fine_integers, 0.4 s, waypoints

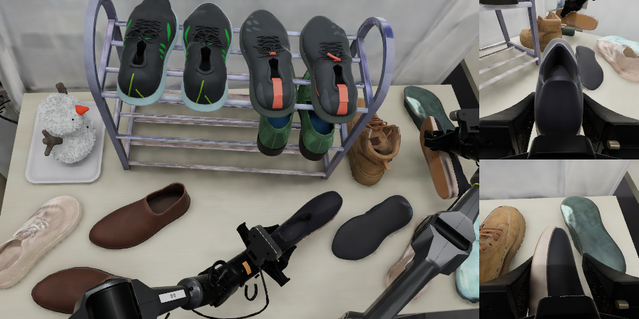R 510 -654 133, 70 5 -71, 5 -100 -3, 61. L 233 -189 118, 53 -77 -37, -82 -57 1, 55. Camera -3 6 1046, 43 -10 -90, -5 -99 9
50960,-65385,13342,-28663,-482,-11693,6079,23289,-18867,11836,19842,-10307,13393,5499

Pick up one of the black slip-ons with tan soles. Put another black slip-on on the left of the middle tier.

50960,-65385,13342,-28663,-482,-11693,1990,24437,-3606,18267,22091,-6516,14217,1369
